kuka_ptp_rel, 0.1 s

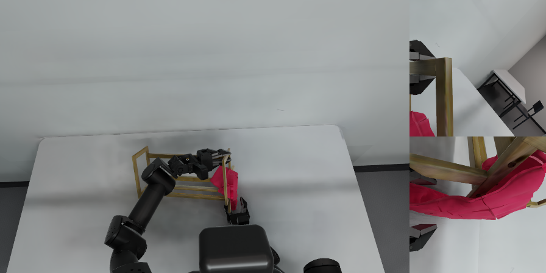R joints 11 -13 39 -72 -10 -25 -28, 382 -77 40, 97 13 -22, 13 -99 0, 60. L joints -33 22 -42 -70 -8 -31 -39, 509 -41 264, 24 -95 -21, -71 -2 -70, 20. Camera 33 54 1348, 47 -1 -88, -4 -100 -1

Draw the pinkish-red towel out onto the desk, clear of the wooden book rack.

R: PTP_REL {A1 -0.59, A2 -0.59, A3 1.06, A4 0.29, A5 -0.61, A6 -0.37, A7 -0.48}
R: GRIP(19.6)
L: GRIP(0.0)
